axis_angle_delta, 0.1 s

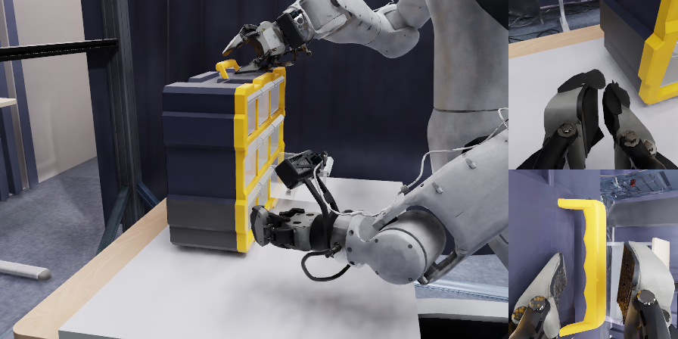R 454 23 340, 64 66 -40, 53 0 85, 40. L 338 295 110, 92 -38 -9, -38 -93 1, 0. Camera 162 1036 429, 23 -93 -29, -97 -24 0

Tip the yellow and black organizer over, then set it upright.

right position: 0.6 0.0 -0.1; rotation: 0.02 -0.96 -0.29 0.1; gripper: 4.0
left rotation: 0.83 0.10 -0.55 0.1
